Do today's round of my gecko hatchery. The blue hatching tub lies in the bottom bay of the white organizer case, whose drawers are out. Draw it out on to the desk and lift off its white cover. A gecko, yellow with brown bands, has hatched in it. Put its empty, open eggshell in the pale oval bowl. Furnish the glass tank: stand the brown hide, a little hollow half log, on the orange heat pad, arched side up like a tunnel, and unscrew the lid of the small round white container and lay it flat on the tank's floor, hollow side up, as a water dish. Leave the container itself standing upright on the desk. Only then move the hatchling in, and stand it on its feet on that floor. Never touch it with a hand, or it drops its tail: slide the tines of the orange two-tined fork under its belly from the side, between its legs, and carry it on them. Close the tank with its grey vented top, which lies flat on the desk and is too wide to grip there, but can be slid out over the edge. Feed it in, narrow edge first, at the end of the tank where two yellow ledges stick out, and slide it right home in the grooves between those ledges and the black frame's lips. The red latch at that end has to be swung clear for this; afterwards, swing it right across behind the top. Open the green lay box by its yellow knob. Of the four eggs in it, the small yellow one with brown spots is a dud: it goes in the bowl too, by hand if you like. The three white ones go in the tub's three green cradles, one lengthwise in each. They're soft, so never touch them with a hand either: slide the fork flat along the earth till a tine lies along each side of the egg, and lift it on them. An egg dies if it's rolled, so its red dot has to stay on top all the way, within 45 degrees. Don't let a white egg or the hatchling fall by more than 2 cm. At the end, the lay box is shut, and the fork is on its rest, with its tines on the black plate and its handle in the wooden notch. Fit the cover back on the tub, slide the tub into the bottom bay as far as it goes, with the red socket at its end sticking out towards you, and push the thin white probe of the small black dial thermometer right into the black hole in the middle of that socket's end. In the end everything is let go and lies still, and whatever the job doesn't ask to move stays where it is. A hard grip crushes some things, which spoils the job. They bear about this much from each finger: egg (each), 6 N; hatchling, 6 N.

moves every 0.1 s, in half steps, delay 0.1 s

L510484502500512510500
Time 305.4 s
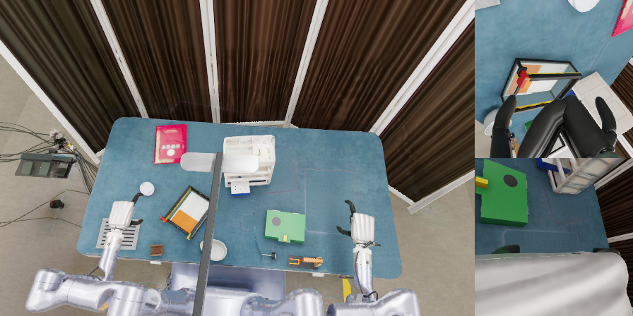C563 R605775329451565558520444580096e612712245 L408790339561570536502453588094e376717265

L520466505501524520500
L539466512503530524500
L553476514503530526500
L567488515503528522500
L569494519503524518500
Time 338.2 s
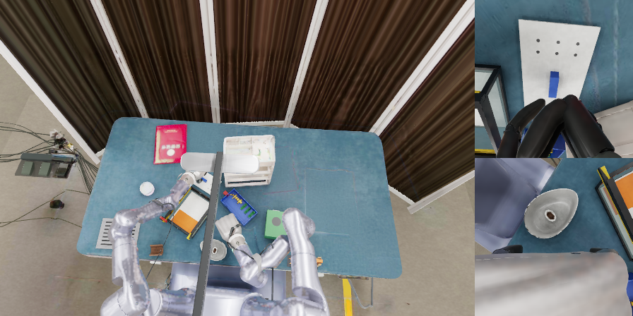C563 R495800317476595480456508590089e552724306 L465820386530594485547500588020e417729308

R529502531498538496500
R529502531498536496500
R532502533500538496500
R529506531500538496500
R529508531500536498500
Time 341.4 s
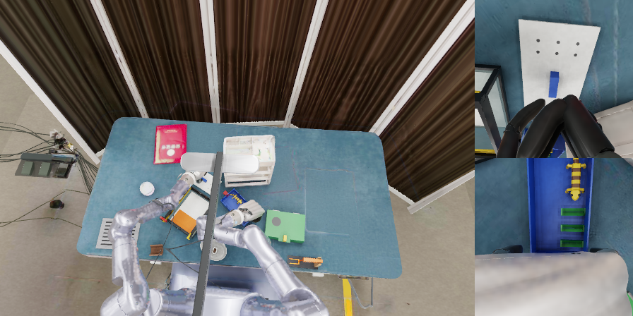C563 R518817341481598508573509568089e520734295 L465820386530594485547500588020e417729308

R502528498
R498524496
R498514498
R498510498
R498514496
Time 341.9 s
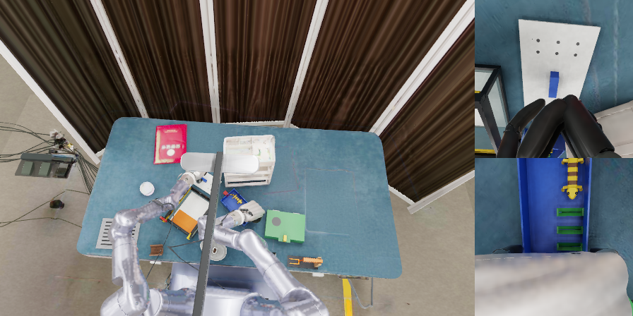C563 R518822341481598508573509567089e518736293 L465820386530594485547500588020e417729308

R498514496
R498508496498500500460
R498504498500500500460
R498504498500498500460
R500504498500498500460
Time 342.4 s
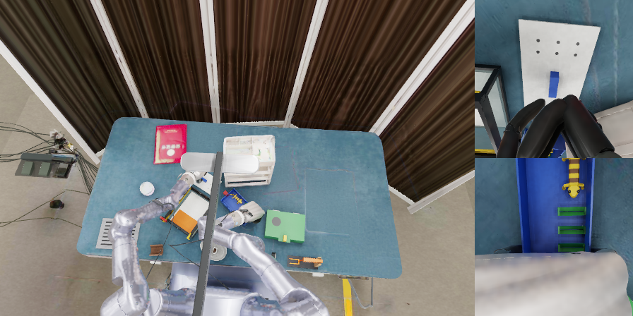C563 R518823341481598509573509568084e515734293 L465820386530594485547500588020e417729308

R500504498498500500460
R500496496
R500490496
R502490500
R506492504
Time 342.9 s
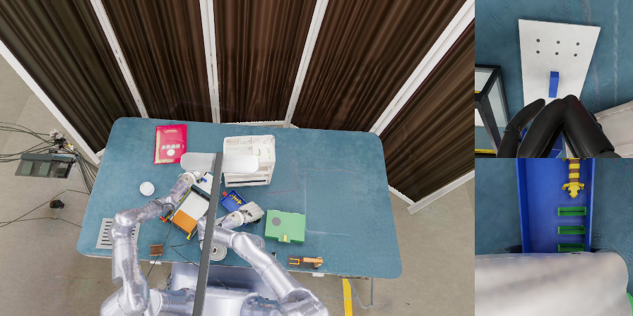C563 R517823340480598507573510568084e516733293 L465820386530594485547500588020e417729308

R504496502
R504498504
R504498504
hold
hold
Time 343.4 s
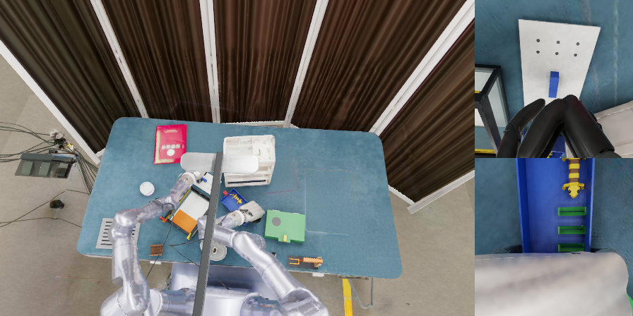C563 R518822340480598508573509567084e517732295 L465820386530594485547500588020e416727308

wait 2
R512500499502484500490 L500472498502498500538
R522498501502468500490 L500442494504496498538
R524494505500480498490 L496450500504496498519
R516496509500484498490 L486454491504496498505
R510500504500478500490 L485448471504494496500
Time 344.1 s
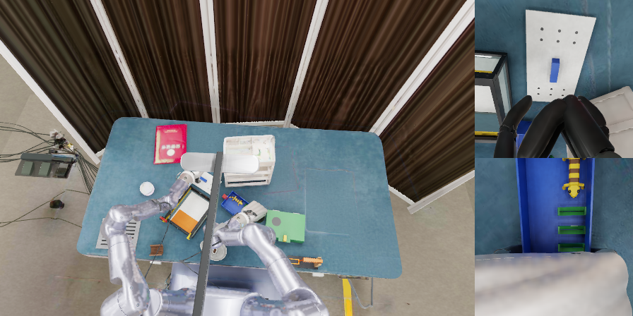C563 R521822340480598504560509579084e525729300 L465810384532594487545497589055e412720309

R514498503502476500490 L479440469504492496500
R514498507502474500490 L472448463504492498500
R512498507500474500490 L470456453504492498500
R510498508500476500490 L467462445504490496500
R508498510500476502490 L465472444502490496500
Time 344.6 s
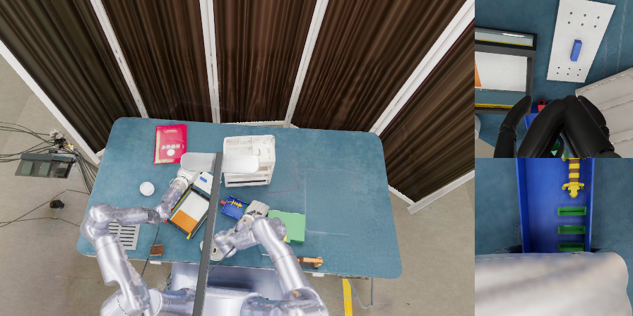C563 R524822341480598499540509591084e532725304 L460798372536593492539493592055e403711306

R508498510500474502490 L465482440502492496500
R508498510502474500490 L465484438502492498500
R506500510502476500490 L463492438500492498500e467496474
R504500510500476500490 L463498438500492496500
R505498512500474500490 L463502436500492498500
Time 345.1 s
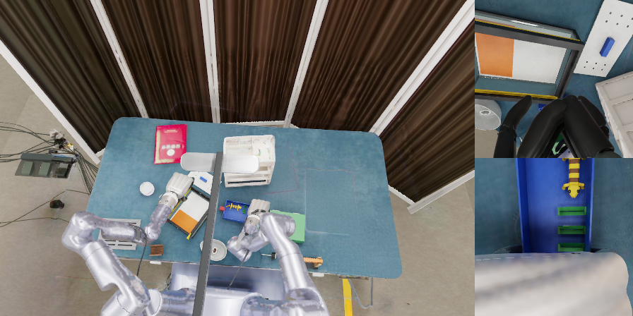C563 R526822342480598495518509598084e538721306 L452794356540592495532491594055e393710298

R503498512500474502490 L463506436500492496500
R500498510500476502490 L465508438500492496500
R500498510500476500490 L463512436498492498500
R499500512500474500490 L467514435498492496500
R497498512500474502490 L467516435498492496500
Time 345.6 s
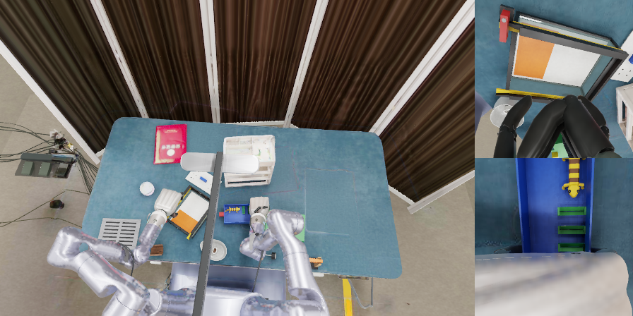C563 R526822345482598490494509599084e544718307 L443796340542591498526490596055e385714288

R497498512500476502490 L465518436498490496500
R497500512500476500490 L465520438498490496500
R495500512500474500490 L465522438498490496500
R493498514500474500490 L463522438496492496500
R496496510502486500490 L478514463498494498500e491504474
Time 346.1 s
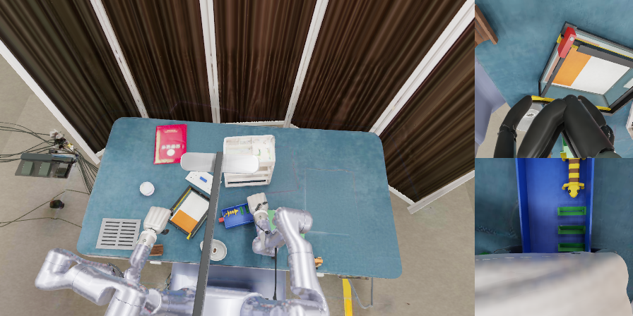C563 R525822348485598486471510595084e550715308 L435801324546589500518491598055e379718275

R496498508502486500490 L474514465498494500500
R492500510500478502490 L470518455498492498500
R491498516500476502490 L459528442496490498500
R491498516500476500490 L459530444496488498500
R489500513500474500490 L457532446494486498500
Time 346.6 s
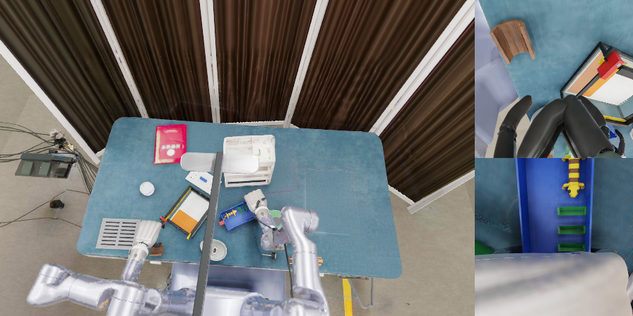C563 R522822350487598483454509588084e554714308 L426806312547588501510493599055e377720265

R489500513500474500490 L460532448494486496500
R483498515500468500490 L462544462492482496500
R477498519500464500490 L465558474488478497500
R475498519502462498490 L481536489492486496500
R473498519502460498490 L498512496
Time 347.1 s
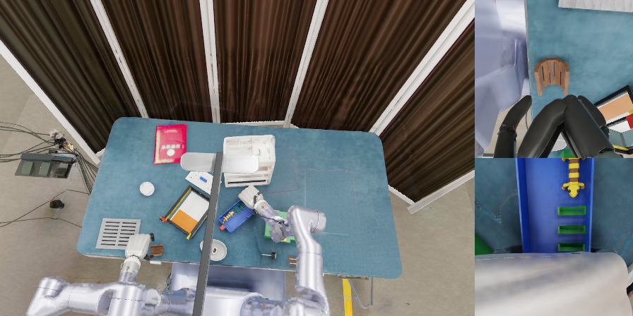C563 R517822354492598480430509571084e558714307 L417816304550587502495501600055e377724259

R469500517500460500490
R471502517502460498490
R465504512502458496490
R463502512502456496490
R459500514504456498490
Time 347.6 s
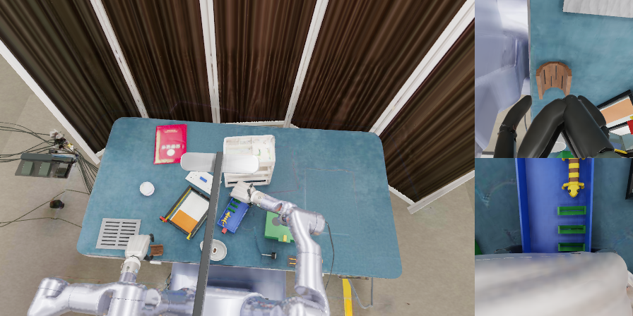C563 R508822360498597478410508544084e556719307 L417816304550587502495501600055e377724258

R458504510504458498490
R476512499502476498490
R492518492502492498490
R502512496500500500514
R500502502500500500514
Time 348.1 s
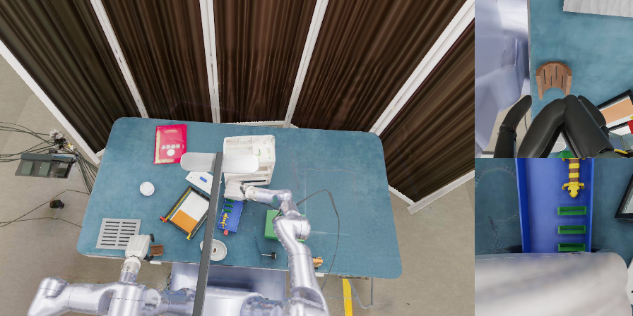C563 R503823361503598480404509527084e550727305 L417817304550587502495501600055e377724258

R500502498500500500511
R500502498500500500505
hold
hold
hold
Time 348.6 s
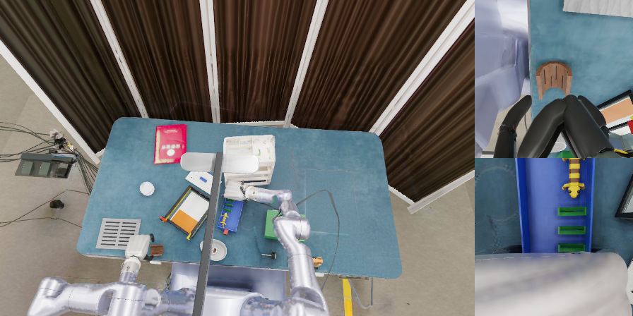C563 R504824361503598480404509527088e550727305 L417817304550587502495501600055e377724258

R498486496
R498474494
R494466502
R496478504
R498484500
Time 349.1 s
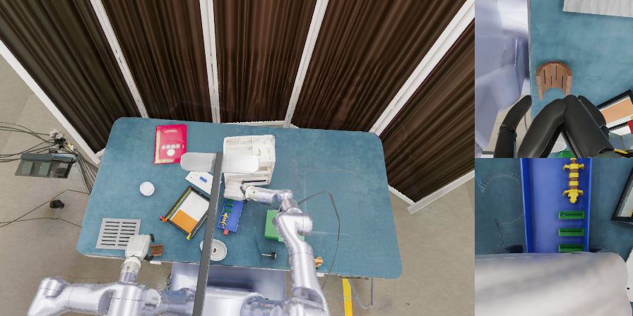C563 R503819360503598479404509527088e551721307 L417817304550587502495501600055e377724258

R498486498
R498482500
R498482500
R498484500
R498484500
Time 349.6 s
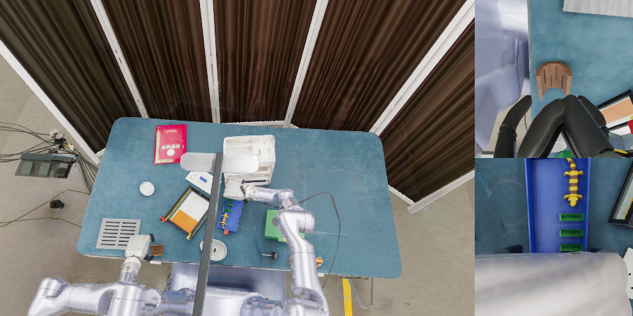C563 R503816358503598479404509527088e551717308 L417817304550587502495501600055e377724258

R498488502
R498494504
hold
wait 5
L500520498
L498540498
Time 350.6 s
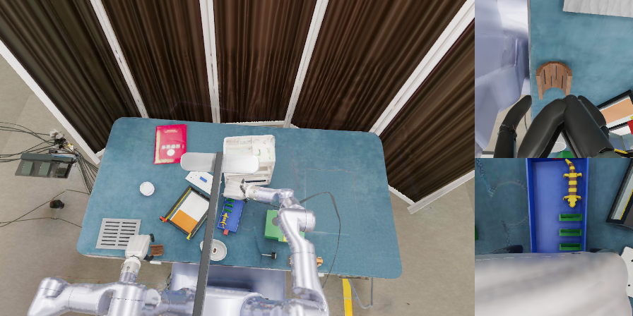C563 R503815359503598479404509527088e551715308 L417818304550587502495501600055e377725258

L502528498
L504518500
L502520502
L502514500500500500460
L502504500500500500460
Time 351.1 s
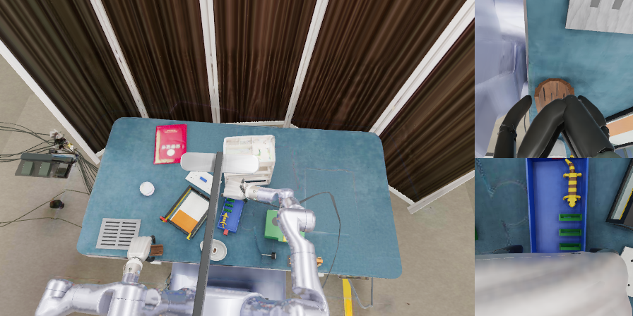C563 R503815359503598479404509527088e551715308 L417824304550587502495501600043e379729258

L500500500500500500462
L498498500500500500462
L498498500500500500462
L498484500
L500470500
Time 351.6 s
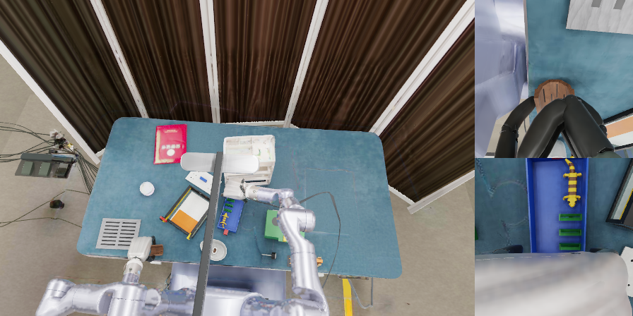C563 R503815359503598479404509527088e551715308 L418823304550586501495501600043e379729258

L498462500
L496462498
L496478500
L496492500
hold
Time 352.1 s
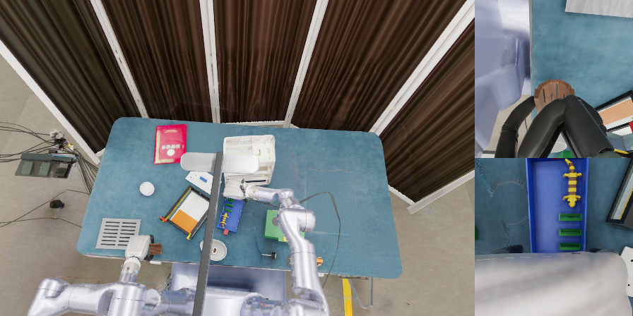C563 R503815359503598479404509527088e552714308 L417817304550586502495501600043e377723259

hold
R500470498506494506470 L506486502493502488490
R500440494513490511470 L514472503485504473490
R500454498508494510487 L504480504489504484490
R502456494506494510500 L504482504492504490490
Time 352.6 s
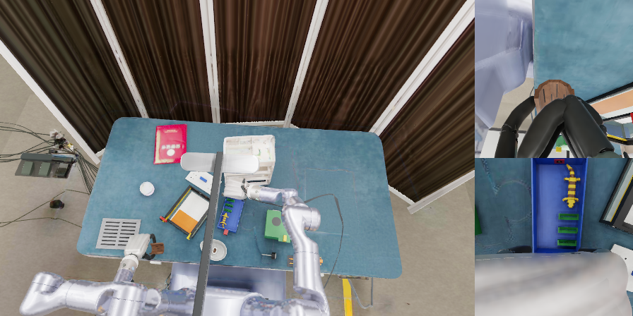C563 R503807359499599486403502523062e555709308 L419813304560580496497508600043e375715263

R503442484510490510500 L524478505489504480490
R501430486513490511500 L524472509489506480490
R501430484511490514500 L530472509489506480490
R499430482511490514500 L534472508487506483490
R503432480513490511500 L539470510487504481490
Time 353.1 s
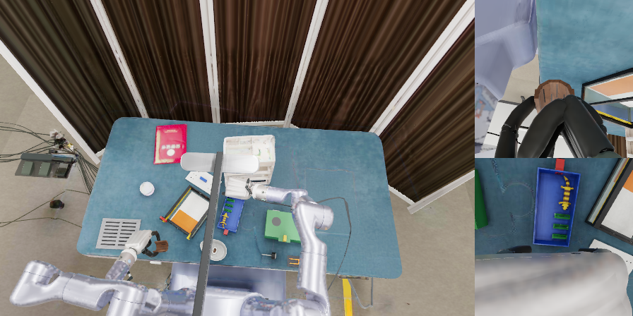C563 R503790355490599496401491513062e561699306 L427807305574566486502520598043e376704268

R503432476513490511500e537462484 L543468510489504480490
R503434474513490511500e539466482 L545470510489506480490
R503434472513488511500 L549468510489506478490
R503434470513488513500 L549468510489506480490
R503436470513488513500 L551468510487506481490
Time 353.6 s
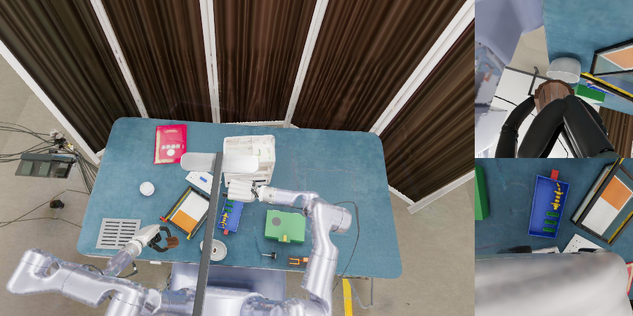C563 R503772348480598508402480500062e569689302 L439799307585547478508530595043e378696274

R505438468511488512500 L553466510489506480490
R504438464513488513500 L553466512489506480490
R504438462515488513500 L555466511487504479490
R504444462513488513500 L553468512489506480490
R504438456517484517500 L563462513487506477490
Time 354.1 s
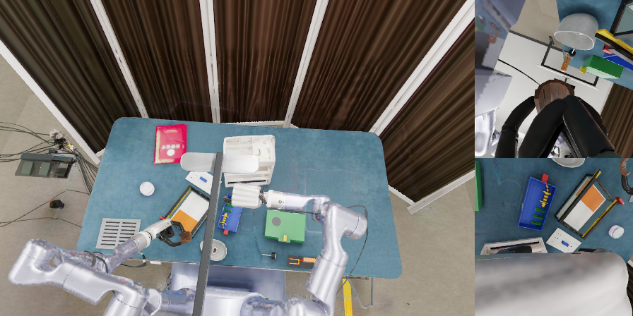C563 R504756339467593517406470486062e575684297 L453790310592525471518538591043e380692279

R505434446521482519500 L575454515485506473490
R505446446519482517500 L571456513487508475490
R506462452517484515500 L564462509489508476490
R506476462513488513500 L550472508491508480490
R506482464513488515500 L550470508489506478490
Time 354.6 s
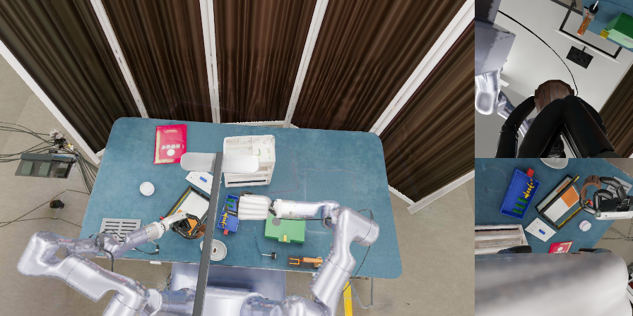C563 R505744327451583527414461466062e580683294 L470779314594498467530545584042e383693284

R504486460517484515500 L554468507487506477490
R502494464511486512500 L546474504493506480490
R502504466513486513500 L546474504493508478490
R502512464517484517500 L552466508485506473490
R501512472509488512500 L540476502493506482490
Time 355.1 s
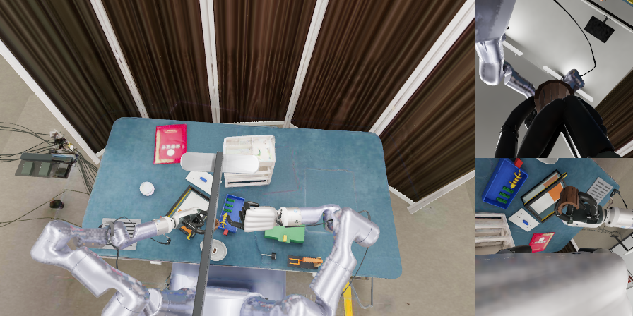C563 R505743319437571532425457449062e583691296 L482771317590473467543547577042e388697292

R497518480509488512500 L534480498493506482490
R495526482515486515500 L534480500487504479490
R495532478511488514500 L534480498491506480490
R495526486506490510500 L524486497493504484490
R496522492504492508500 L516490497493502486490
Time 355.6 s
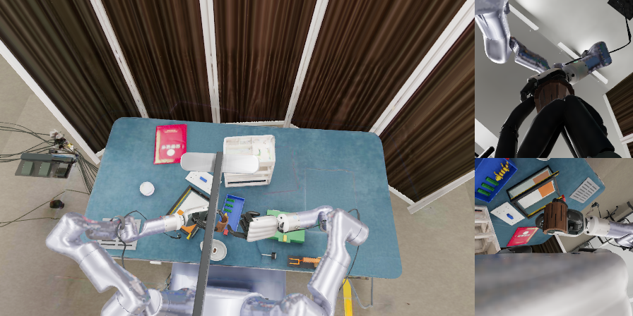C563 R504749315428561532435457437062e582704299 L490766317584456467552546572042e392701298

R496518494504494506500 L512494495494502490490
R496516496504496504500 L510496496496502492490
R496514496502496504500e504530496 L510494498496502492490
R498514496502496504500e504534494 L510494498496502492490
R498516496504496504500 L510494496498502492490
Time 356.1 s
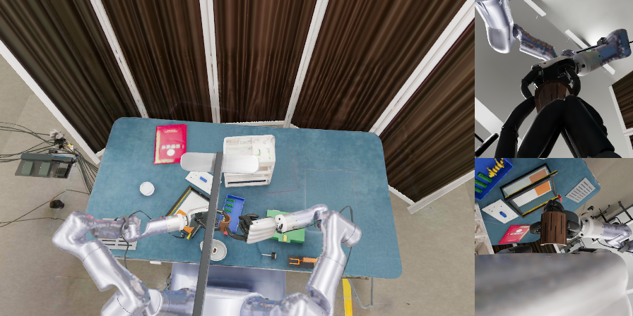C563 R503753315424557532439457433062e581712299 L492765317580448469557545569042e394705300

R498512496502496504500 L508496496498502492490
R498506496 L504498498
R500502496
R500502496
R500502496
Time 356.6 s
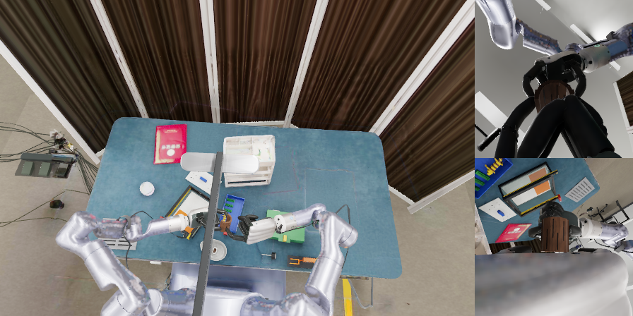C563 R503754315423555532441458431062e580716299 L493764316578445469558544568042e395707300

R502502496
hold
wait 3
R490506504
R480512507
R484508505
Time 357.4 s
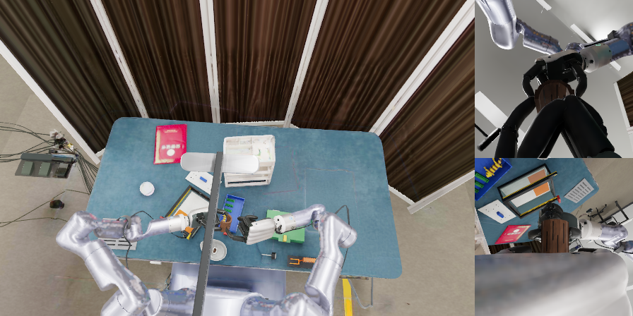C563 R501756315423555531441457431062e579717300 L493764316578445468559544568042e395707300

R486506507
R484508509
R482508507
R490504502
R490504504e500514496
